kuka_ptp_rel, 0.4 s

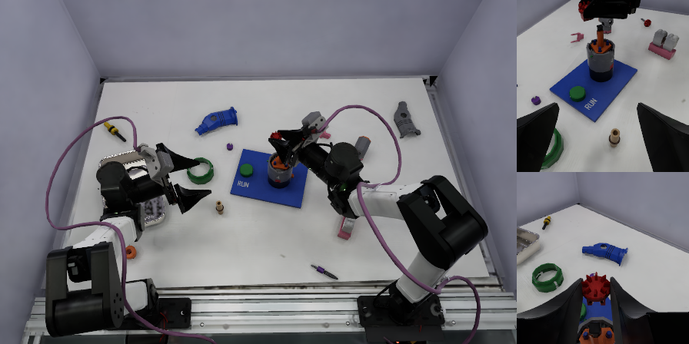R joints 32 97 41 62 -13 2, 387 -13 199, 70 71 9, 71 -70 -2, 29. L joints 7 72 22 50 74 1, 283 178 182, 39 -92 0, -92 -39 1, 85. Camera -155 47 969, 50 -1 -87, -1 -100 1

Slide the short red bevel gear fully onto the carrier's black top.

R: PTP_REL {A1 0.02, A2 1.25, A3 -0.57, A4 1.88, A5 0.04, A6 -0.06}
R: GRIP(0.0)
L: GRIP(85.9)
